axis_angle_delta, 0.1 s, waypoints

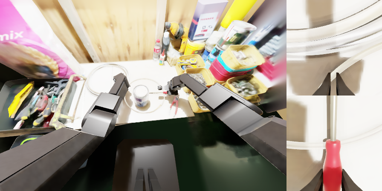R 599 -182 22, 22 1 -98, 98 0 22, 22. L 598 173 17, 1 -1 -100, 62 -79 1, 7. Base. Camera 216 25 634, 50 0 -87, 0 -100 0

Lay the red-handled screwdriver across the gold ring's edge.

right position: -0.2 -0.4 -0.4; rotation: -0.88 0.46 -0.12 1.1; gripper: 5.0
left position: -0.3 0.0 -0.2; rotation: -0.66 0.75 -0.03 1.1; gripper: 0.8
base: 0.0 0.0 0.0
